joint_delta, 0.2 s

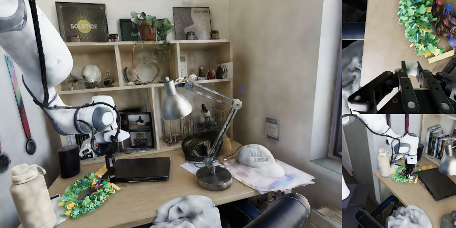R joints -4 15 17 -128 -8 139 58, 518 123 112, -6 0 -100, 66 75 -4, 20. Camera 59 -393 489, 89 42 -19, 42 -91 -7

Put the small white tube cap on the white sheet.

R514524525530500472442480
